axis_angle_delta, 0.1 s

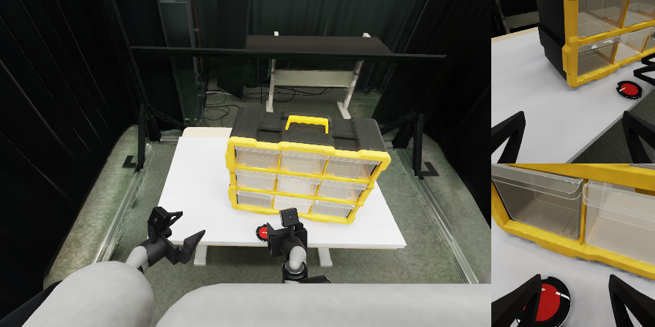R 441 -41 54, 89 23 -39, 25 -97 0, 58. L 394 203 134, 75 -61 -26, -63 -77 0, 84. Camera 64 58 704, 70 0 -72, 0 -100 0

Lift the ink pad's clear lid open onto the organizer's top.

right position: -1.1 1.6 -0.2; rotation: -0.17 0.62 0.77 5.8; gripper: 6.6
left position: 0.0 0.0 0.0; rotation: 0.03 0.12 0.99 0.1; gripper: 8.5
